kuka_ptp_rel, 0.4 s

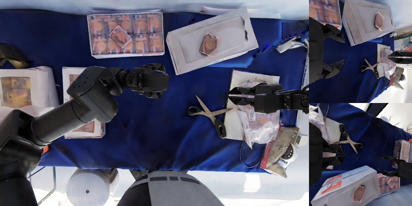R joints -47 -87 69 -129 -21 22 49, 310 -247 132, 2 43 -90, 100 8 6, 6. L joints -39 42 -63 -115 10 46 -48, 361 1 75, -1 -59 -81, -100 8 -4, 72. Camera 331 39 783, -8 0 -100, 0 -100 0

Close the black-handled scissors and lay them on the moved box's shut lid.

R: PTP_REL {A1 2.96, A2 -3.30, A3 3.07, A4 -3.41, A5 7.96, A6 -2.06, A7 -0.38}
R: GRIP(0.0)
L: PTP_REL {A1 -3.59, A2 -5.13, A3 -7.13, A4 1.23, A5 -6.32, A6 -1.62, A7 -6.01}
L: GRIP(67.4)
